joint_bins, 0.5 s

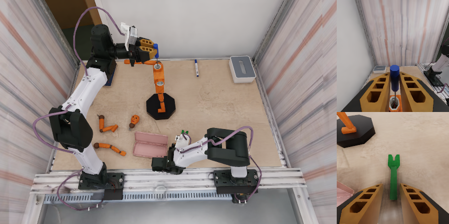R joints 83 108 51 -41 49 101, 154 -65 27, 74 -18 -65, -24 -97 -1, 32. L joints -14 101 96 8 74 0, 387 46 432, 3 -100 2, -100 -3 -5, 15. Camera -171 4 939, 50 -1 -87, -2 -100 0

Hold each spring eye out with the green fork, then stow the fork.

127 129 127 130 128 127 87 128 128 128 128 128 128 0
